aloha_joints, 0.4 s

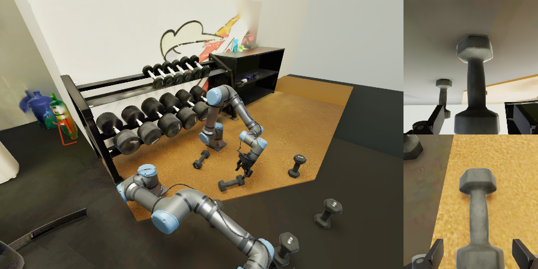R joints -273 -103 -117 -62 64 -242, -424 -112 78, 24 44 -87, 88 -48 0, 87. L joints -267 -162 -28 -85 151 85, -872 243 104, 9 -86 -50, 99 10 1, 88. Camera -804 730 1029, 56 -62 -55, -74 -67 0
[-4.666, -2.823, -0.484, -1.483, 2.643, 1.484, 1.00, -4.763, -1.792, -2.048, -1.088, 1.119, -4.220, 0.99]

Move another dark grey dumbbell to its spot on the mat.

[-4.666, -2.823, -0.484, -1.483, 2.643, 1.484, 1.00, -4.816, -1.864, -2.130, -0.908, 1.108, -4.277, 0.91]
